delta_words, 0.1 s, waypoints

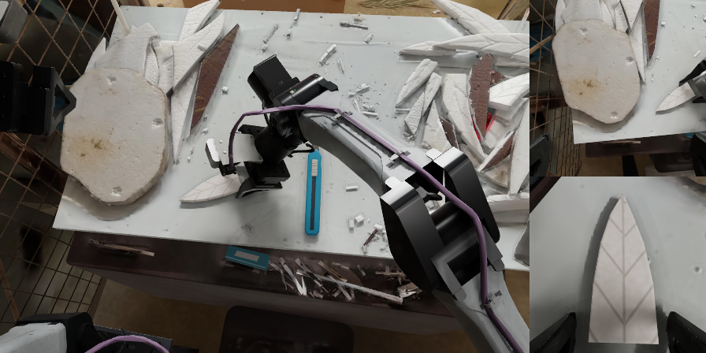R -110 700 283, -66 71 -25, -35 0 94, 57. L -307 403 272, 10 87 47, 98 0 -20, 90. Camera 714, -8 92 38, 100 9 0

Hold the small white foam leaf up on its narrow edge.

R away 1 cw 1 tipright 1 close 15 L close 14
